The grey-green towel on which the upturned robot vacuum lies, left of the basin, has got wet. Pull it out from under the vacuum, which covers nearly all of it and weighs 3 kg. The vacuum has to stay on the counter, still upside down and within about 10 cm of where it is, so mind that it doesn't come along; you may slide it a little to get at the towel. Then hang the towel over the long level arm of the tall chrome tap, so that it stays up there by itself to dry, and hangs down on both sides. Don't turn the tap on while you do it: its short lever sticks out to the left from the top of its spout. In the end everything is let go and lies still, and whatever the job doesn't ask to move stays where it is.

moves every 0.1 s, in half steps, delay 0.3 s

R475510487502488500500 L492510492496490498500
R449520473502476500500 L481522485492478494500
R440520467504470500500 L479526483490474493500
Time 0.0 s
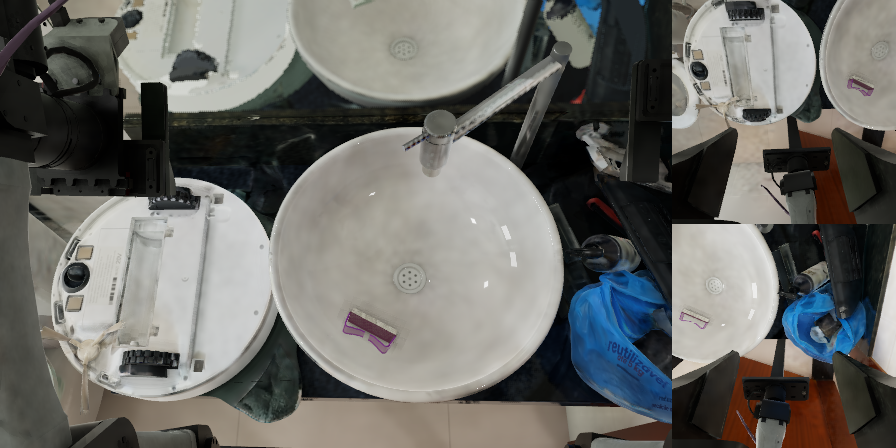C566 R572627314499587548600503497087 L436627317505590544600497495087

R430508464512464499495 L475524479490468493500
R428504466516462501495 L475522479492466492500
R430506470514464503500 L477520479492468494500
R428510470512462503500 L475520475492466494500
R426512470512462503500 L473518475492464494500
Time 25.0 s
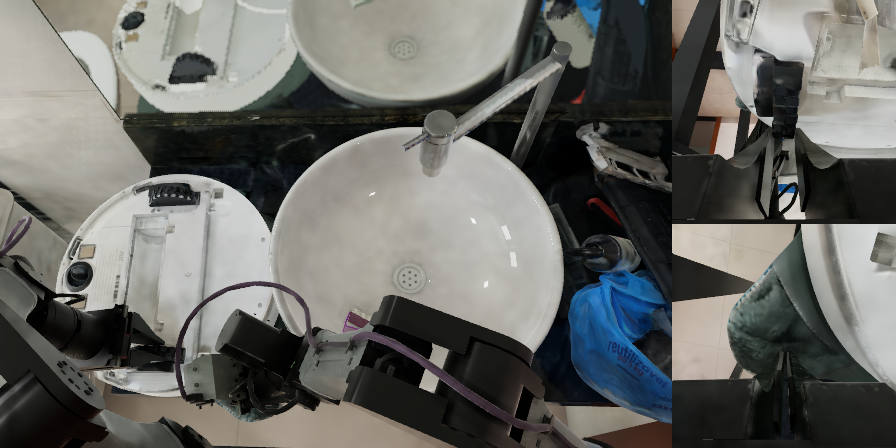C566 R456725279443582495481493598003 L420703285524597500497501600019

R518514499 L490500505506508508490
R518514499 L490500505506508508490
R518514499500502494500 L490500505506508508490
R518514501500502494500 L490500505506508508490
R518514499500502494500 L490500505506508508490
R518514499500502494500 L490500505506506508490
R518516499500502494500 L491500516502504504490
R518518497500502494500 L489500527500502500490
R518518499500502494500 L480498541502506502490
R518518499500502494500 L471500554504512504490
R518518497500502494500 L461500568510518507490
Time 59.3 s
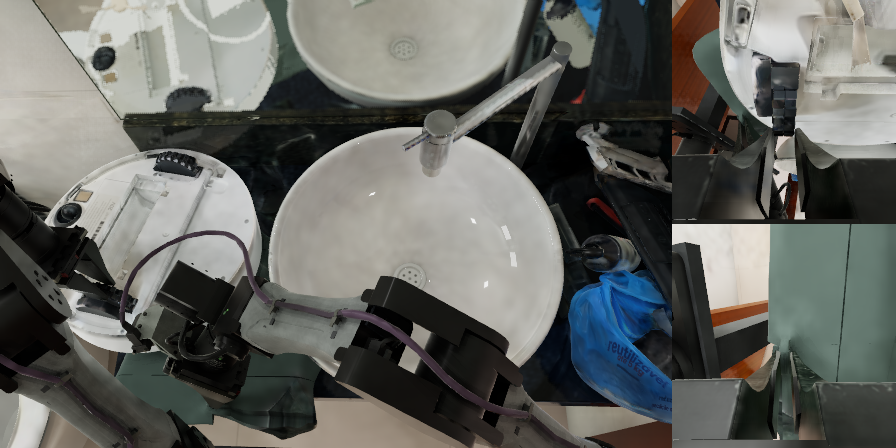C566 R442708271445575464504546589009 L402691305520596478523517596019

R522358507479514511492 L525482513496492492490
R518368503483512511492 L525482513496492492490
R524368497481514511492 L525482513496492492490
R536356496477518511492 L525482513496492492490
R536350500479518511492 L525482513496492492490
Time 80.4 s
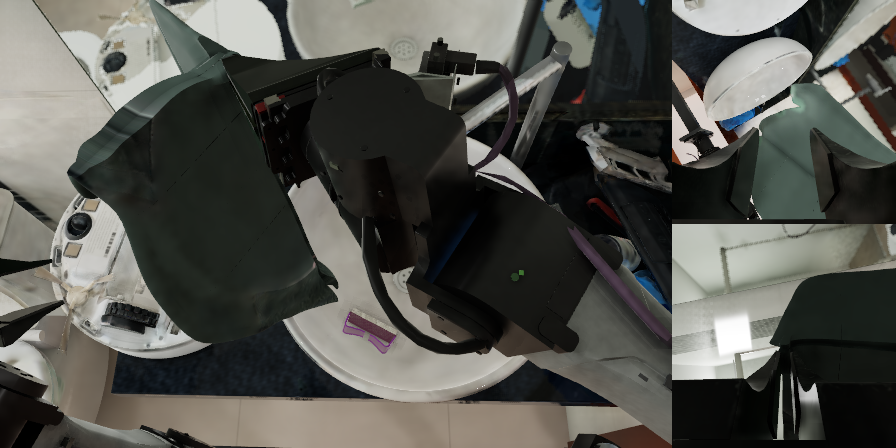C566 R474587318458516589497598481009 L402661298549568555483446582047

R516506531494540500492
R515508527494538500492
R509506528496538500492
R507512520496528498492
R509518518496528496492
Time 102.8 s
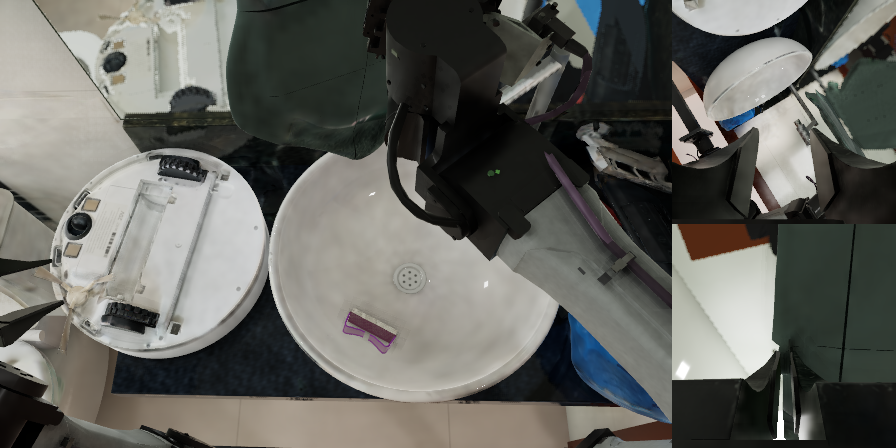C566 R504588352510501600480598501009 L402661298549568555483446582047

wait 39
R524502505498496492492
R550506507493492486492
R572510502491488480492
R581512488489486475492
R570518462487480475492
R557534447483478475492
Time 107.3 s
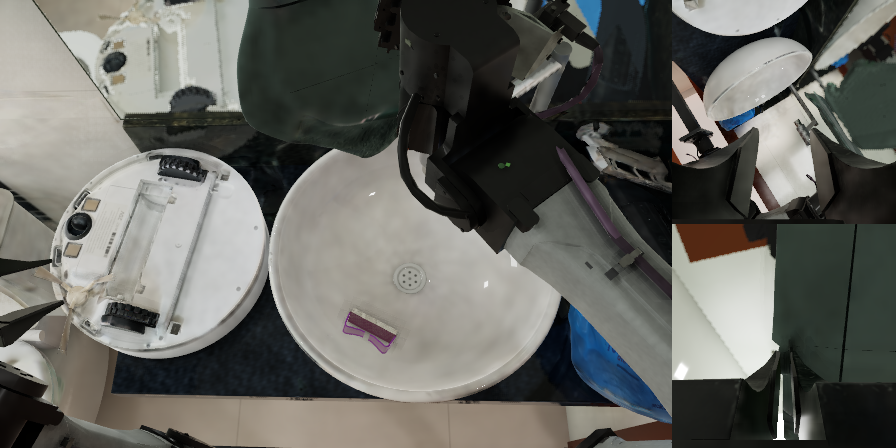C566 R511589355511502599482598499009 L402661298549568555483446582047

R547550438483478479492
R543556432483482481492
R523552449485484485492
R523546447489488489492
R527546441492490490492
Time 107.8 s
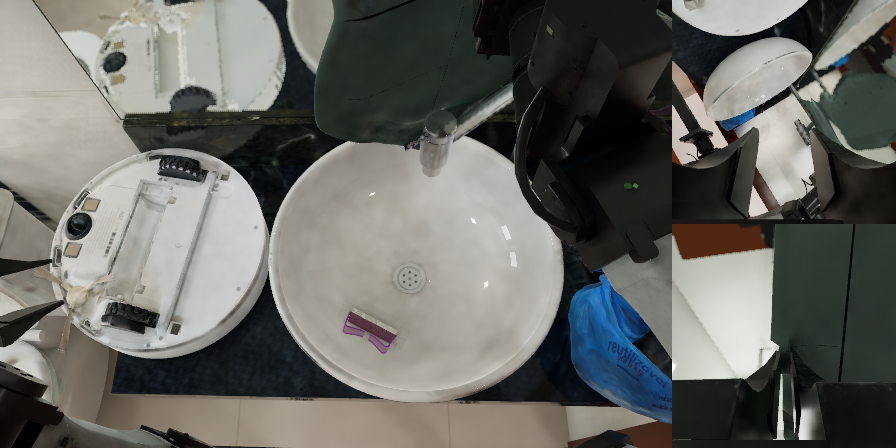C566 R527588346505506600491599495009 L402661298549568555483446582047

R524548451490492491492
R529546444492494492492
R529550442494496492492
R524556455492498492492
R524562453490500491492
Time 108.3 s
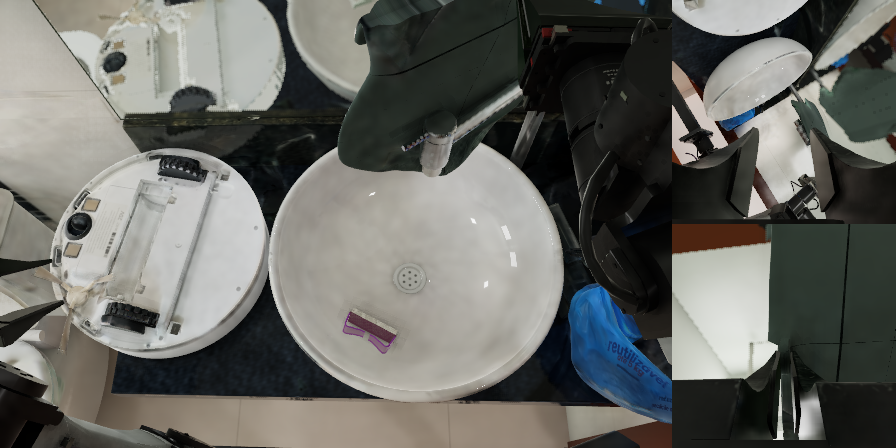C566 R534591336502507600492599493009 L402661298549568555483446582047

R526570453490500491492
R522570461490500491492
R524578459488504491492
R522582461488506491492
R516576469488506491492
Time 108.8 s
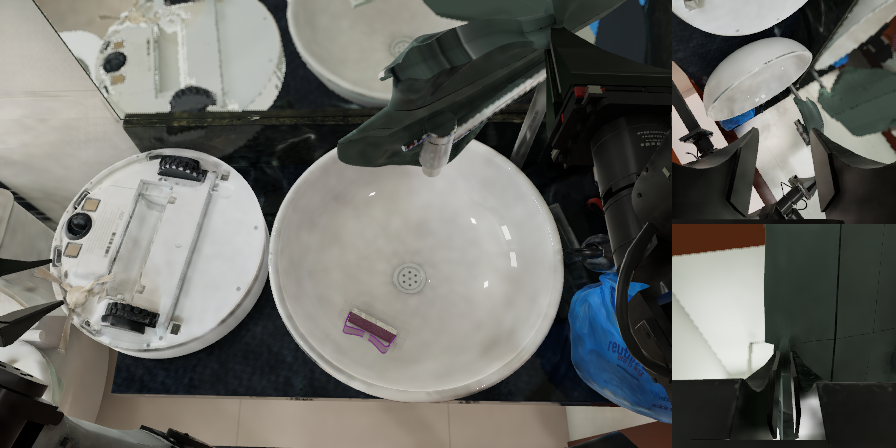C566 R540598325504509599493599491009 L402661298549568555483446582047

R519586471485512489492
R523594475483518487492
R525616473479524487492
R531622470479528485492
R529624476481526487492
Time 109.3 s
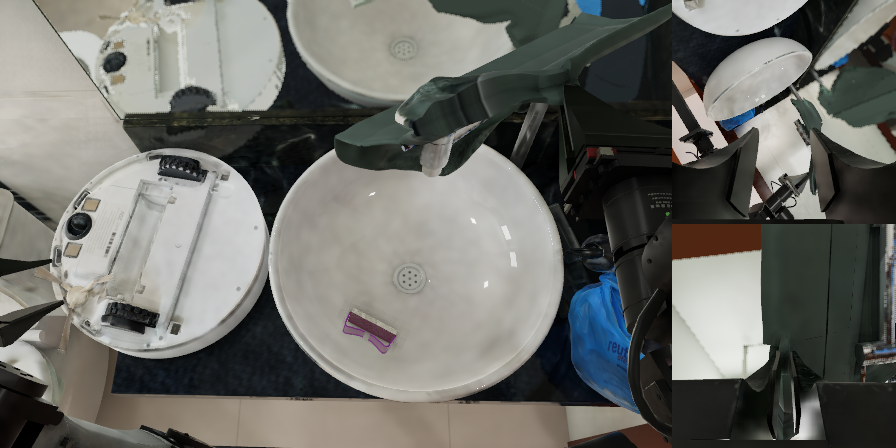C566 R542607319507511599494599489009 L402661298549568555483446582047

R529628480483526489492
R524626491488520493492
R516618497494516496492
R506604508502510500492
R497594514506506502492
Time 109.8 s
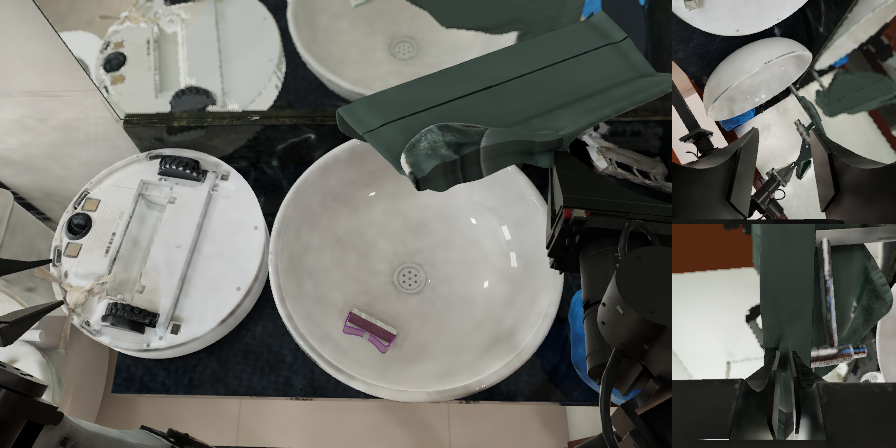C566 R544626313517518597499598482009 L402661298549568555483446582047

R489582521508504504492
R483576523510500503492
R481566527510498503492
R479566527508498502492
R477560527508496502492
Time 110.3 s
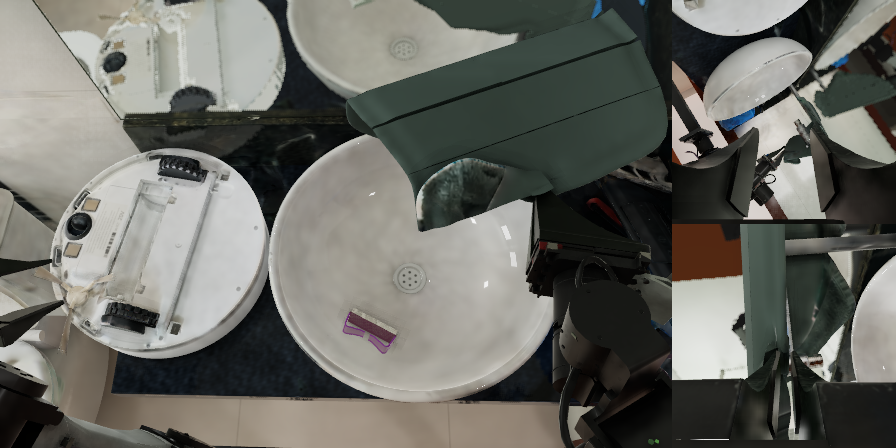C566 R544642315519515597497599485009 L402661298549568555483446582047

R477560525506494500492
R485552515502494498492
R485552513500494494492
R485554511498494494492
R481558511496494492492
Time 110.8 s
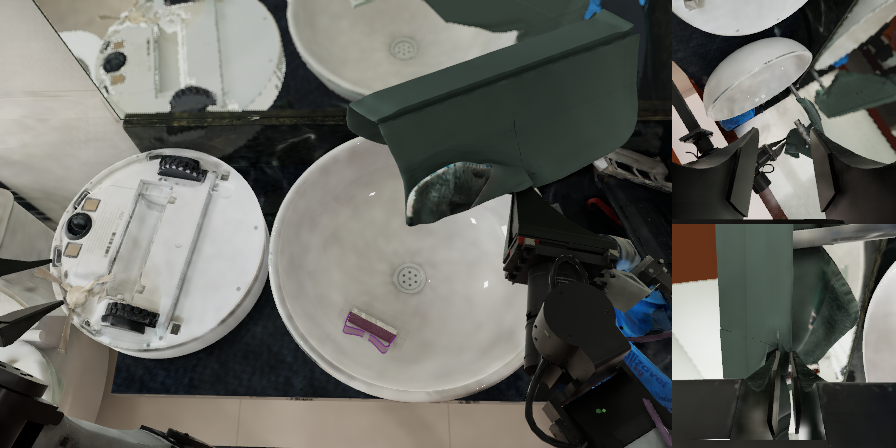C566 R540648321518508598491599494009 L402661298549568555483446582047

R486558505492494490492
R488558503489494487492
R488564501487494487492
R486570503485494485492
R484578503483494483492
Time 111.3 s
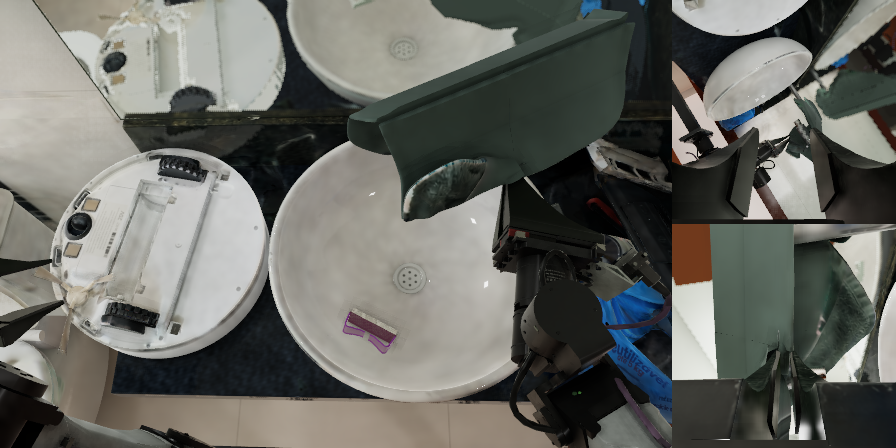C566 R539647324518502598487599501009 L402661298549568555483446582047

R484586503481492481492
R486590499477494479492
R490592493475494477492
R492596490471494475492
R492600490469494474492
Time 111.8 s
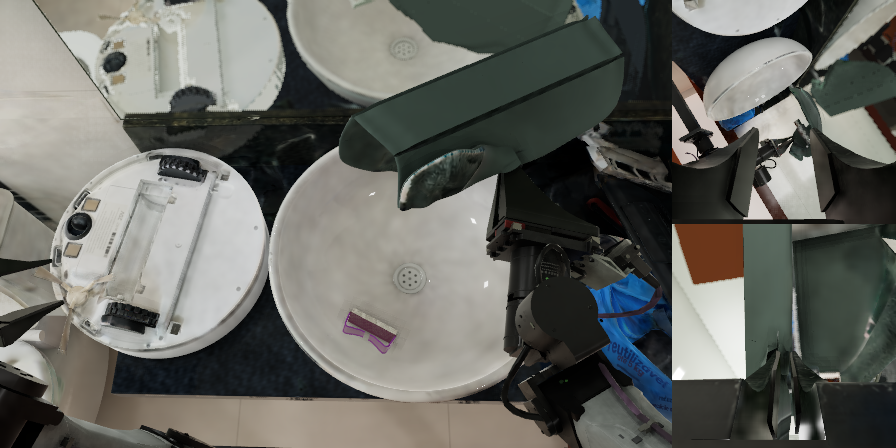C566 R537645327518495598482598508009 L402661298549568555483446582047

R492600490469494474492
R491600488469494474492
R492592490471494475492
R492582492473494475492
R494580494471494475492
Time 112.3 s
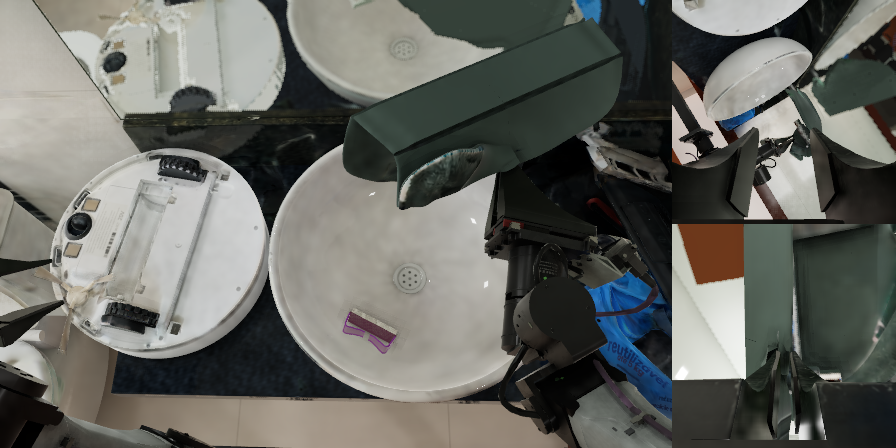C566 R537645326518495598482598509009 L402661298549568555483446582047

R494578496471496475492
R494578496471496475492
R494578496471496475492
R494576496471496475492
R494576496471496475492
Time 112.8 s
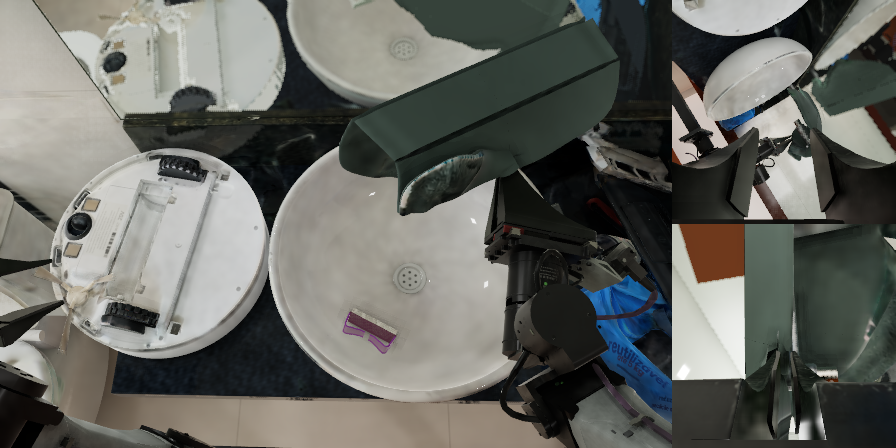C566 R537646326517494598481598509009 L402661298549568555483446582047

R494576498471496475492
R494576498471496475492
R494576498471496475492
R494574498471496475492
R494574498471496475492
R494574498471496475492
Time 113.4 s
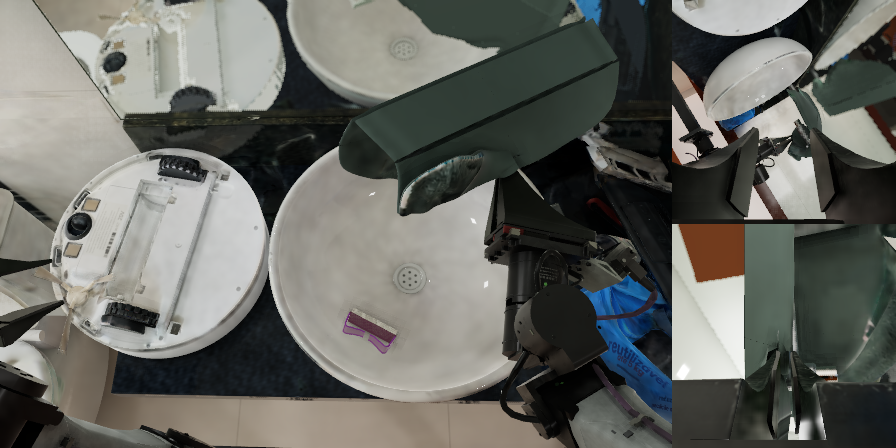C566 R537646326517494598482598509009 L402661298549568555483446582047

R494576498471496475492
R494574498471496475492
R500500500500500500492
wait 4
R502494496496498496492
R504484494492496494492
R506482492488494491492
R510474493485494489492
R510464495485494489492
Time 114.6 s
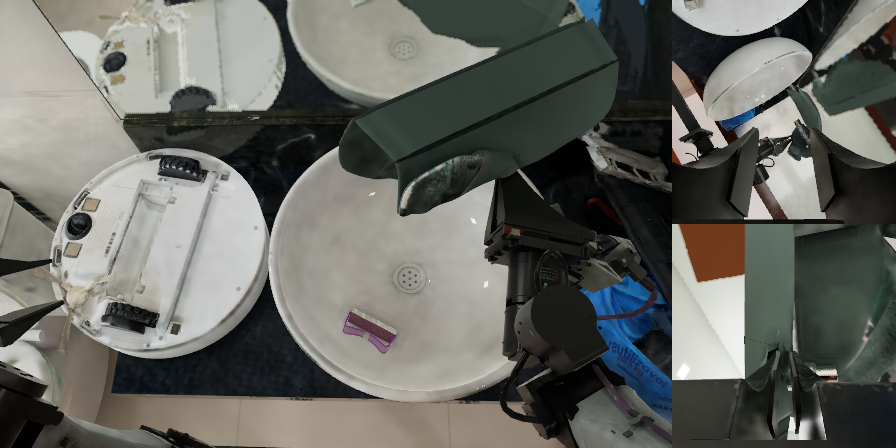C566 R537646325516495599482598508009 L402661298549568555483446582047

R512456495486494491492
R512442493488494493492
R512432491490494495492
R510410493492494496492
R508392498496494500492
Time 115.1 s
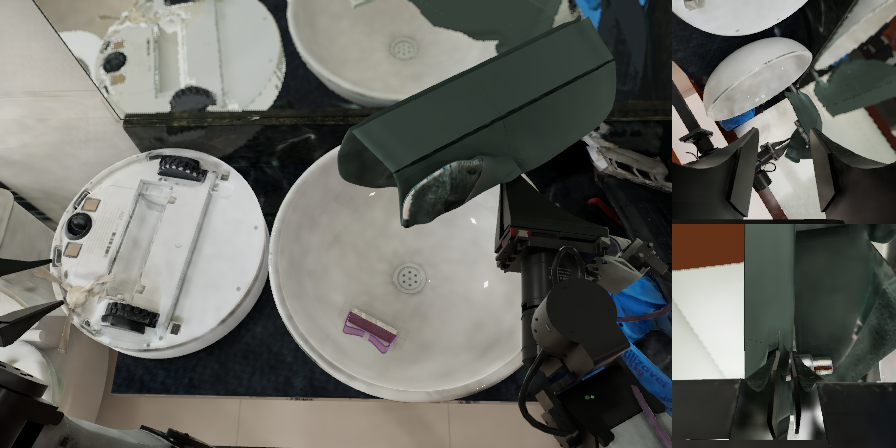C566 R538644323511505599492600496009 L402661298549568555483446582047

R504372502502494506492
R504360504508494510492
R501348512515496515492
R499342518519498517492
R497340520523500519492
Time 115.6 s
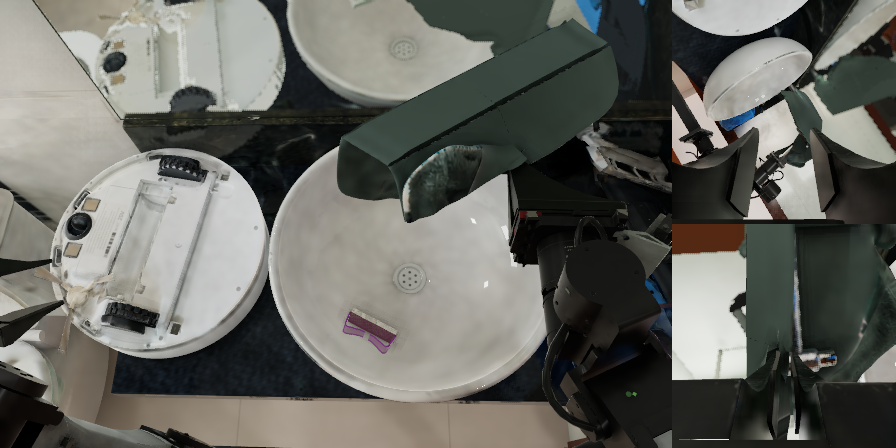C566 R538635322506517598502598483009 L402661298549568555483446582047

R499336518525502519492
R507336512527504521492
R514350503529506521492
R518348499529508523492
R527352487529508523492
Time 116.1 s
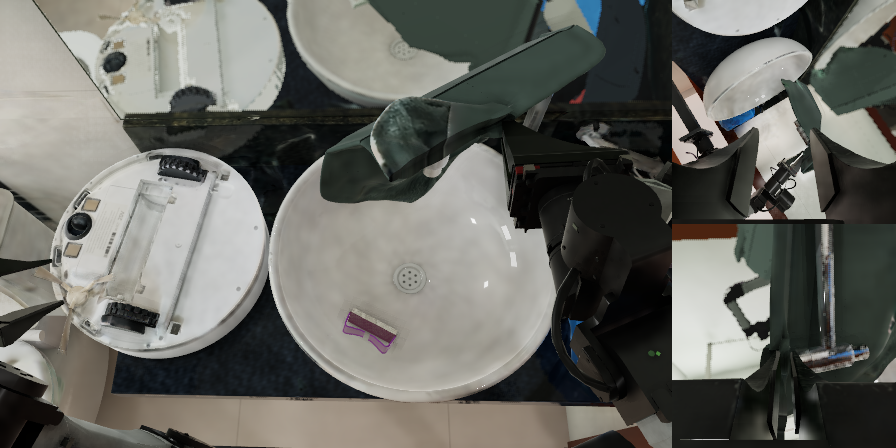C566 R534624327502523597506597477009 L402661298549568555483446582047

R527354487533510524492
R537352474535510524492
R546370462535510524492
R544368464537510526492
R550374451539510526492
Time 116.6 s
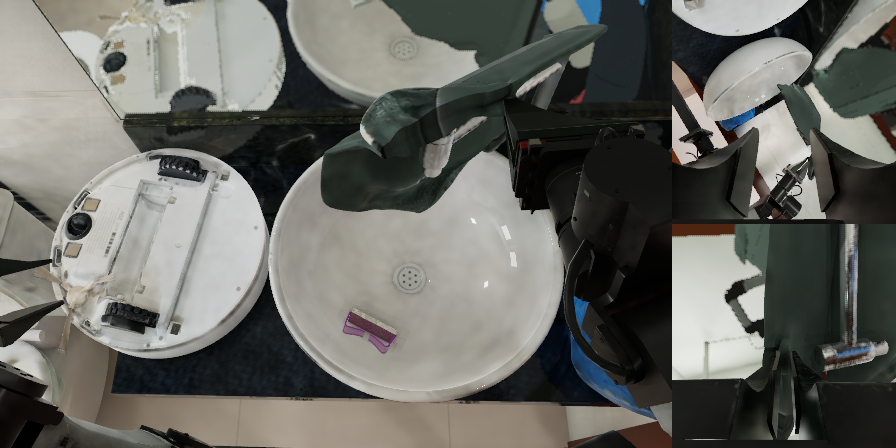C566 R534619327501526597507596474009 L402661298549568555483446582047

R549396447537510524492
R555420443535512522492
R551446445531512520492
R548456452529512521492
R544454458531512518492
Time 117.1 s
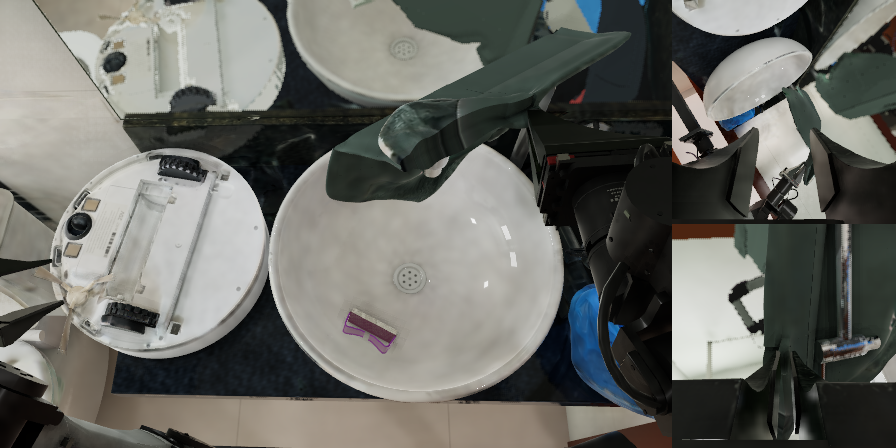C566 R540617320502525597505597475009 L402661298549568555483446582047

R542456462533512518492
R538464468531512516492
R535468472531512516492
R529468478531512516492
R527466483531512516492
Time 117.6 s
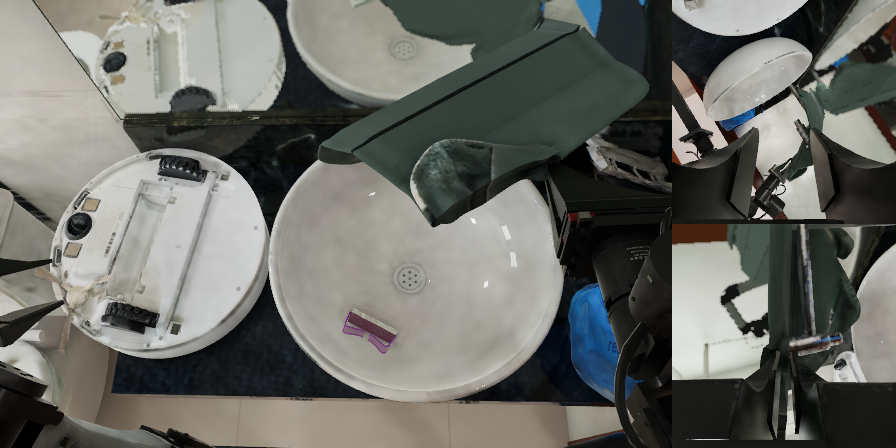C566 R545629312502527596505596473009 L402661298549568555483446582047

R524444491535510516492
R520436497537510516492
R516432499537510516492
R514428501541510518492
R514412503543510518492
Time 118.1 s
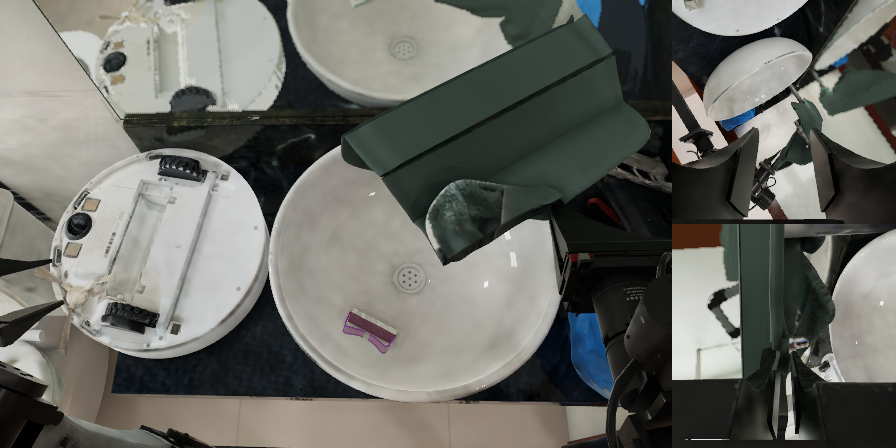C566 R547640308504530595506595469009 L402661298549568555483446582047

R514410505543510518492
R514408503541510518492
R514412503541510518492
R514414503541510518492
R514416503539510518492
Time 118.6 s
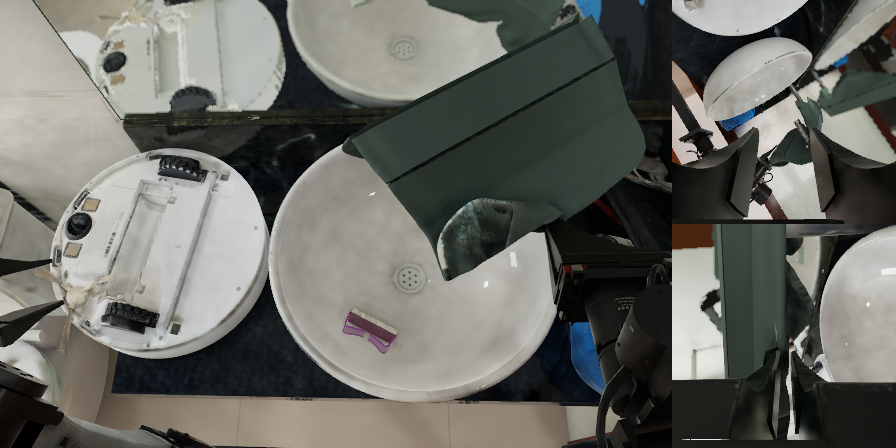C566 R547646308504530595506595470009 L402661298549568555483446582047

R514416503539510518492
R514410505539510518492
R514406505539510518492
R514402505539510518492
R514400505539510518492
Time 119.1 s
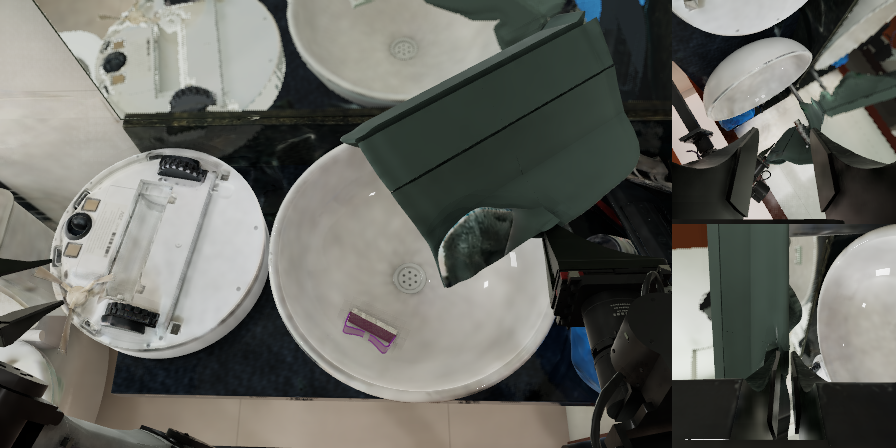C566 R547649308504530595506595470009 L402661298549568555483446582047

R514400505539510518492
R514400505539510518492
R512404507537510516492
R510416507533508514492
R506426508527506513492
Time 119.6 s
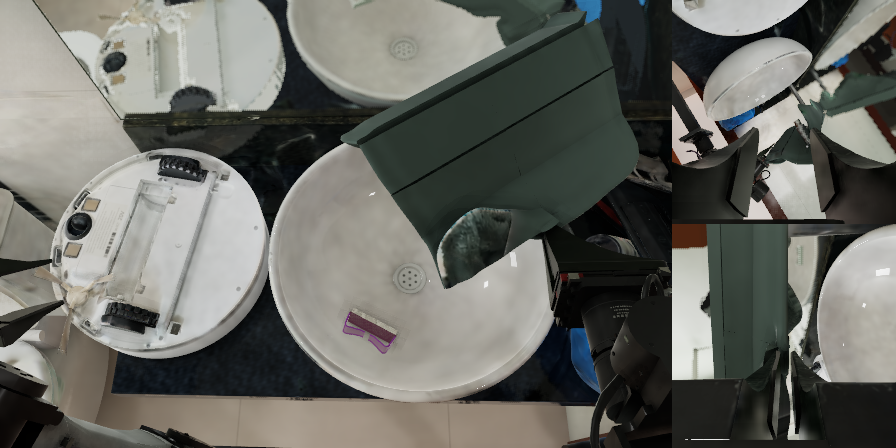C566 R548647307504527596505596473009 L402661298549568555483446582047

R506438506522506509492
R504450504516504505492
R504468502512502501492
R502484500
hold
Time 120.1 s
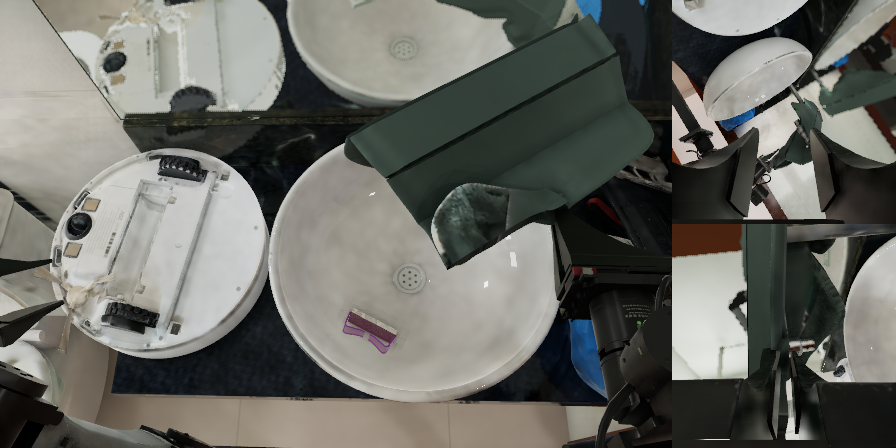C566 R548640308505518598498598483009 L402661298549568555483446582047

hold
hold
hold
hold
R500504500
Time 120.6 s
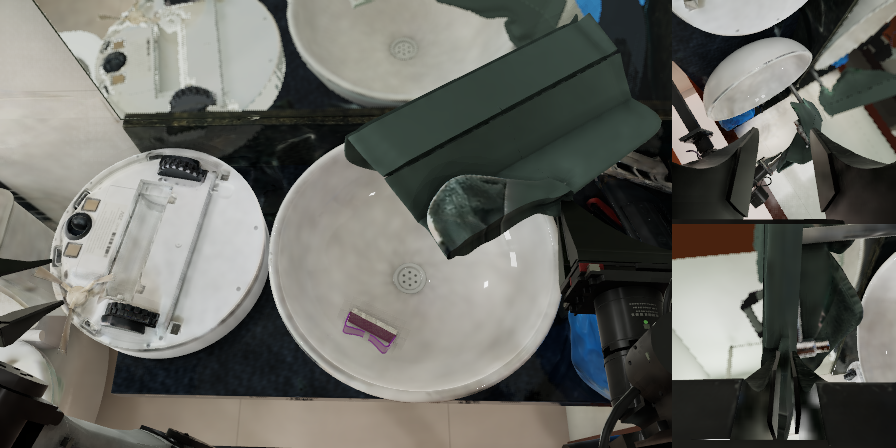C566 R549636308506513599497599487009 L402661298549568555483446582047

R500504500
R500504500
R500504500
R500504500
R494524506
R489546513
R485566521500502500492
R481582525
R479574529502502502492
R478564533504504504492
R476556535504504506492
R476546535506506506492
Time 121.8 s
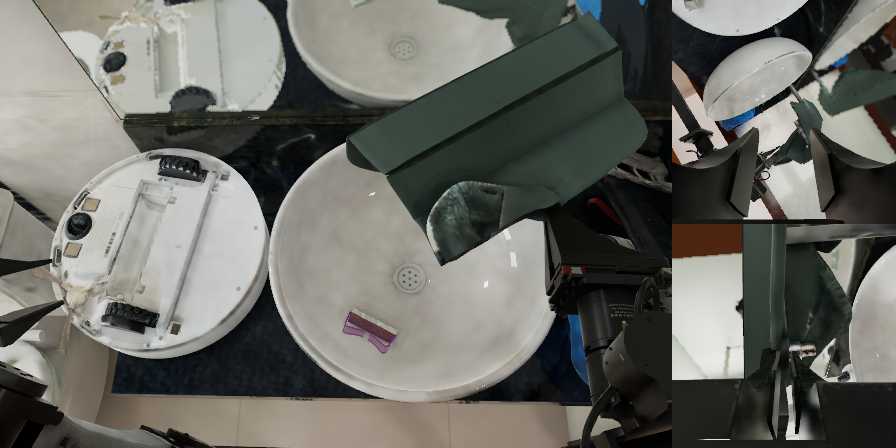C566 R546645311506513599498599487009 L402661298549568555483446582047

R478532533508506508492
R479526529510506509492
R481522527510506509492
R485520521508506508492
R487518517506504508492
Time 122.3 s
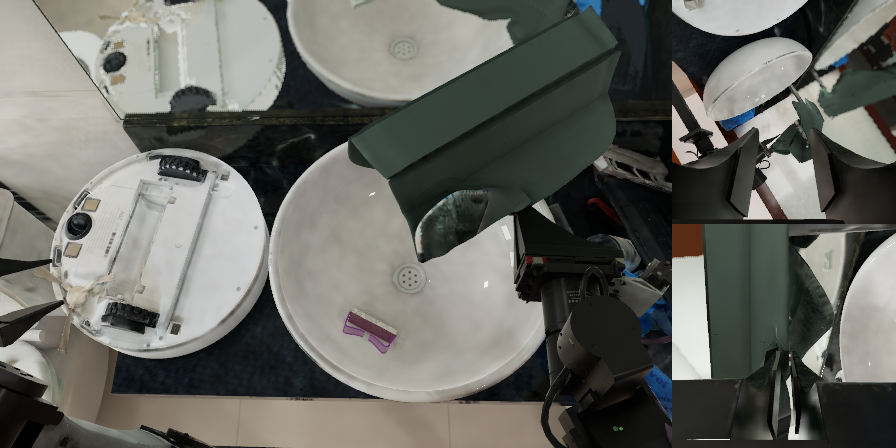C566 R541654318508512599498599488009 L402661298549568555483446582047

R491518510504504506492
R490524507502504504492
R488526507
R488524507500502504492
R488522507
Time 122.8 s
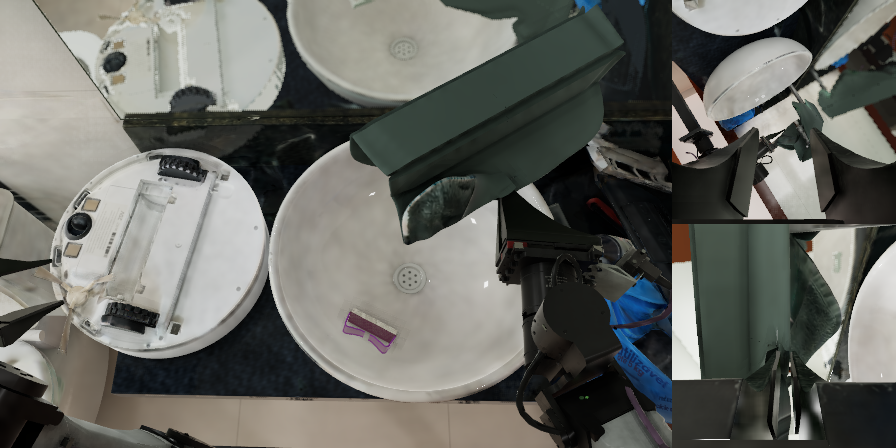C566 R538655323510508599496600493009 L402661298549568555483446582047

R490520503
R494518498
R494516496
R494518494
R494518494
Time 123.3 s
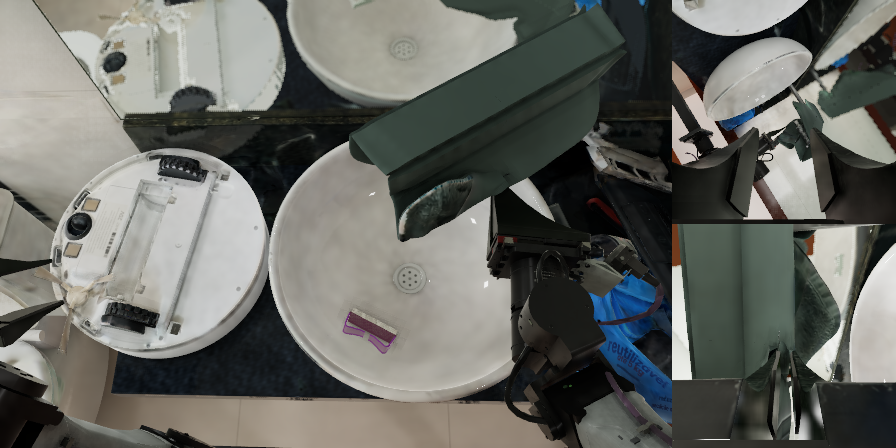C566 R537657325512507599495600494009 L402661298549568555483446582047

R494520494
R494520494
R494518494
R496516496
R496516496
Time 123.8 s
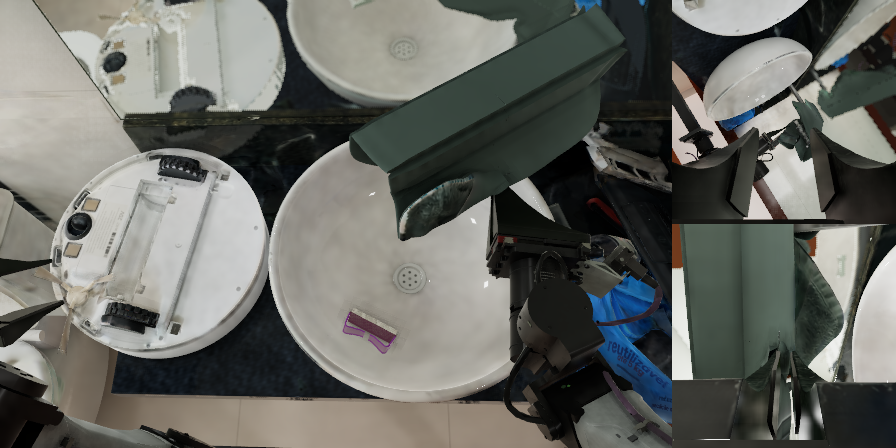C566 R537657325512506599493600495009 L402661298549568555483446582047

R498514498
R498512498
R498510500
R500510500
R500508500
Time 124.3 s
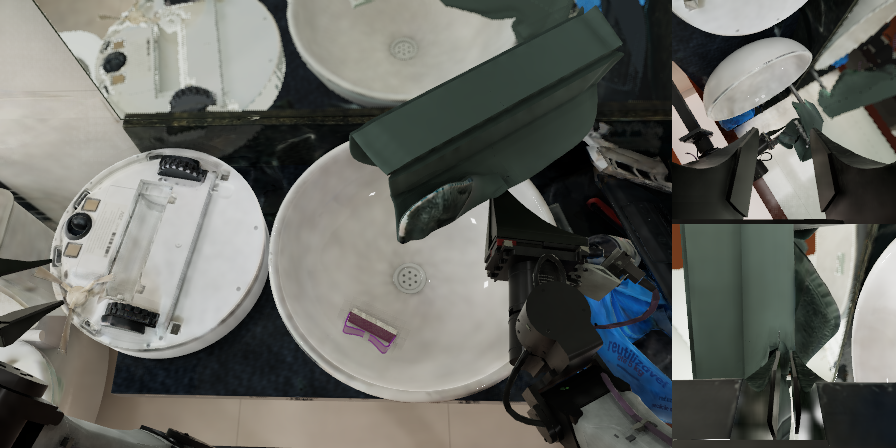C566 R537657325512506599492600495009 L402661298549568555483446582047

R500508500
R500508500
R500508500
R500506500
R500506500
R500506500
R500506500
R500506500
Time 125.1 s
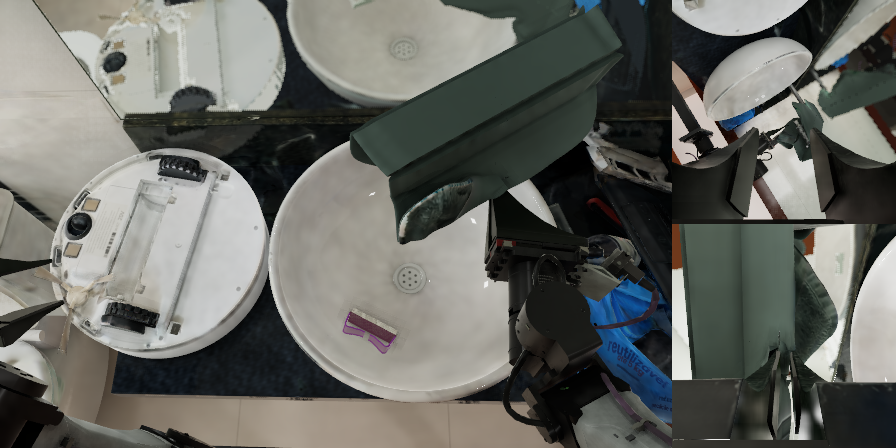C566 R537658325512507599492600494009 L402661298549568555483446582047

R498506500
R498506500
R498504500
R500504500
R500504500
R500504500
R498504498500500498517
R498504498500500498517
R500502500500500500514
R502486500504502506500
R502480502506502508500
R504480502508502508500
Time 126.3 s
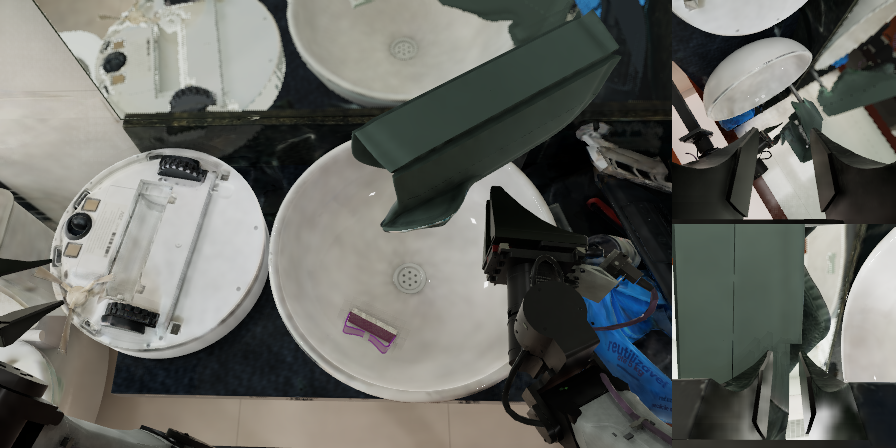C566 R536661324511510599496599491024 L402661298549568555483446582047

R504478502508502508500
R502478498508502508520
R502480494508502508520
R498480470508502506515
R495486446506502506500
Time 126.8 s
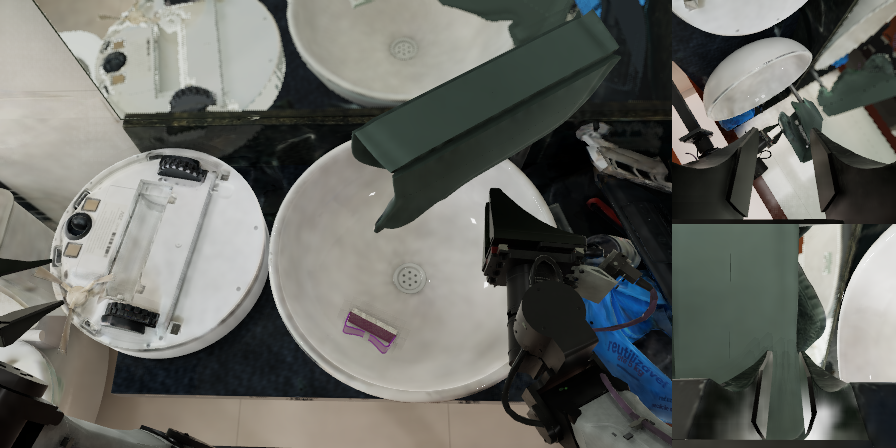C566 R536661324511510599497599490028 L402661298549568555483446582047

R499488438502504502505
R509498443496508496500
R516498461489512489500
R517494471485512481500
R517468481483512475500
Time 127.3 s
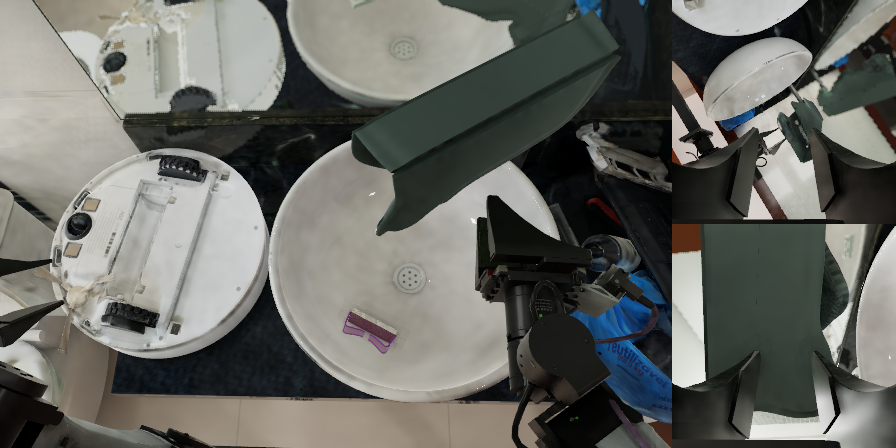C566 R533653315505501600491600499049 L402661298549568555483446582047

R513430485486510471500
R511410483488508467500
R511414481488506461500
R511418479488506459500
R513414479488508457500
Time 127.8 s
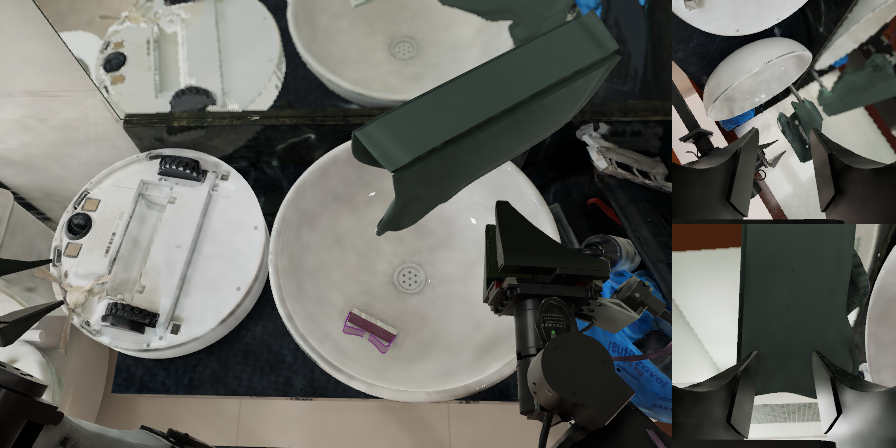C566 R533640310507502600497600498049 L402661298549568555483446582047

R513448487488508465500
R514486495489508473500
R514520501489508477500
R510520501491506482500
R510512501493506488500
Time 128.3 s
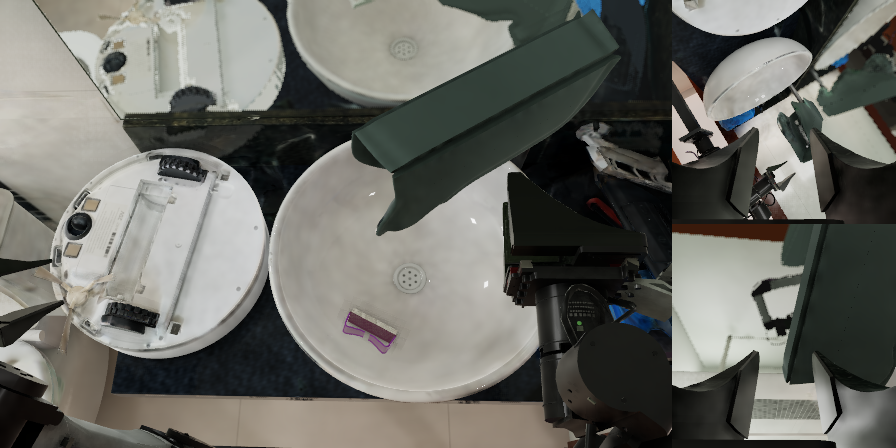C566 R533623307507503600512599497049 L402661298549568555483446582047

R508508502495506490500
R508504502496506492500
R504498502498504496500
R502492500
R502490500
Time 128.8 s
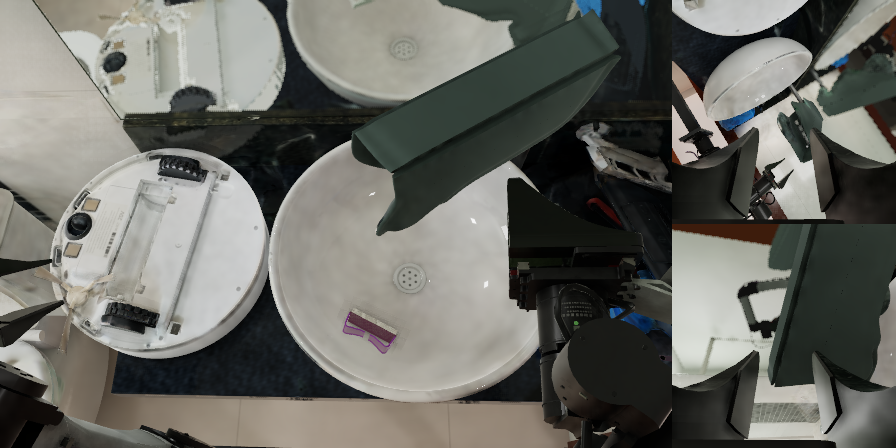C566 R534626307510506599519598492049 L402661298549568555483446582047

R500492498
R500496500
R498496500
hold
hold
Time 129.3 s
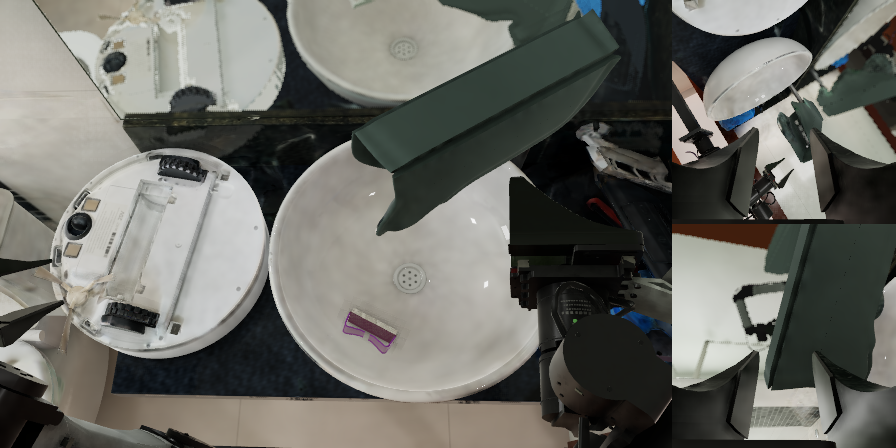C566 R535626307511507599520598491049 L402661298549568555483446582047

hold
hold
hold
hold
hold
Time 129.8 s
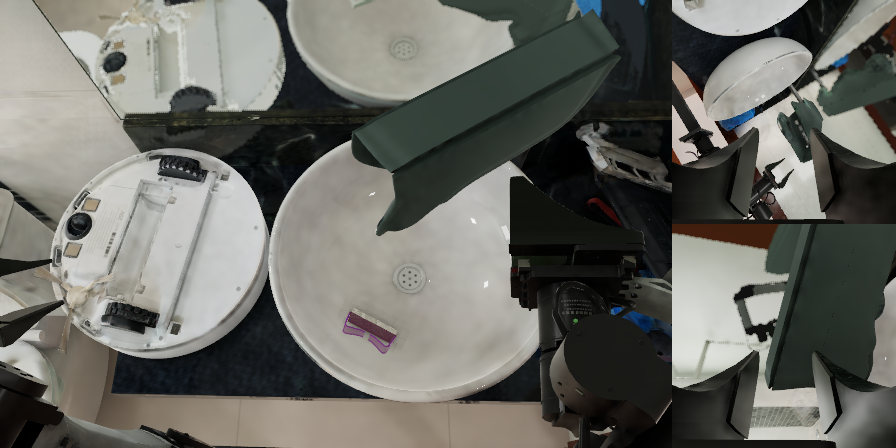C566 R535626307511506599519598491049 L402661298549568555483446582047

hold
hold
hold
hold
hold
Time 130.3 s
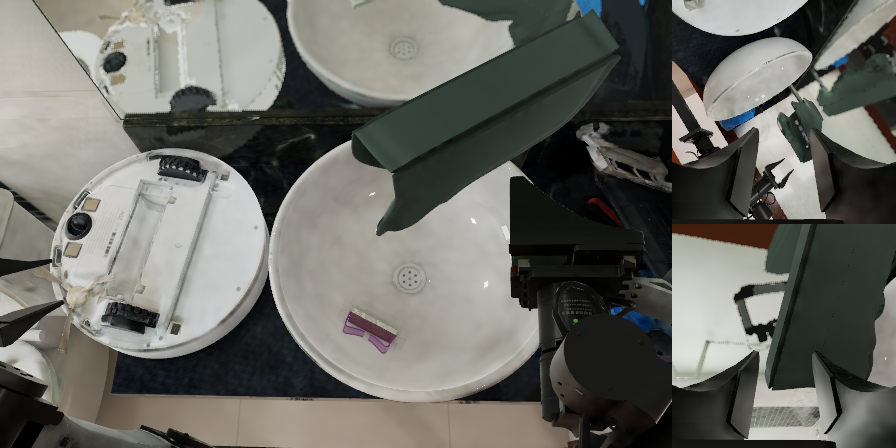C566 R535626307511506599519598491049 L402661298549568555483446582047

hold
hold
hold
hold
hold
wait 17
done
